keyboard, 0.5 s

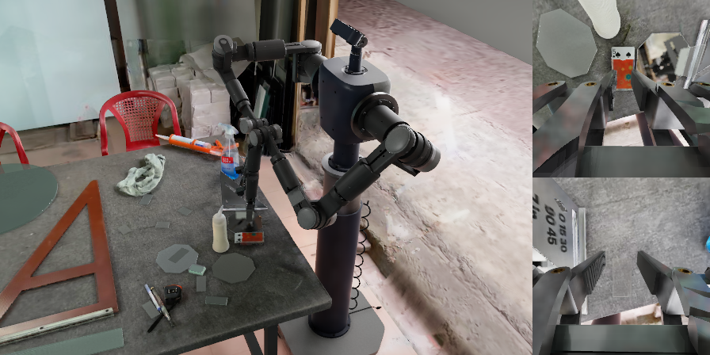R -107 1269 1742, -27 96 -3, -8 0 100, 46. L -64 1177 1470, -8 100 0, -2 0 100, 21. Camera 1302, 0 56 83, 100 0 0

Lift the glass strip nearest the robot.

R> d2 f6 w1 z2 L> z2
